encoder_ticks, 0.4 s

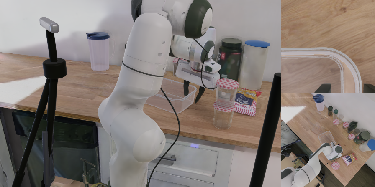R joints -45 15 32 -118 -3 132 57, 569 -122 39, 2 10 -99, -40 -91 -10, 50. Camera -612 -202 620, 87 24 -43, 27 -96 0
1538,2215,2407,702,2009,3555,2697,50

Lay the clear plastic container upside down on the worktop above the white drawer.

1556,2204,2389,680,2004,3584,2701,49
